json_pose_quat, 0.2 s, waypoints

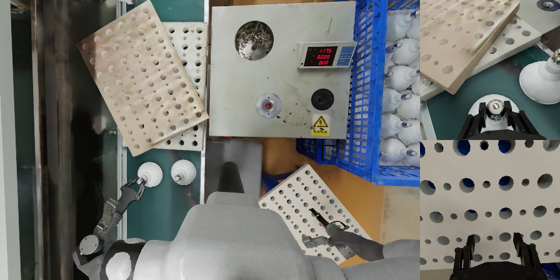R -130 -458 -149, 0 0 -100, 74 68 0, 59. L 62 381 112, 73 -37 -57, -45 -89 0, 27. Camera 294 29 818, -6 10 -99, 5 -99 -10
{"right": {"position": [-0.130, -0.458, -0.149], "rotation": [0.002, 0.401, 0.916, 0.000], "gripper": 0.059}, "left": {"position": [0.062, 0.381, 0.112], "rotation": [0.105, 0.862, -0.206, 0.451], "gripper": 0.027}}

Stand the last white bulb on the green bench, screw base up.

{"right": {"rotation": [0.003, 0.399, 0.917, 0.000], "gripper": 0.060}, "left": {"position": [0.061, 0.380, 0.106], "rotation": [0.103, 0.863, -0.204, 0.451], "gripper": 0.000}}
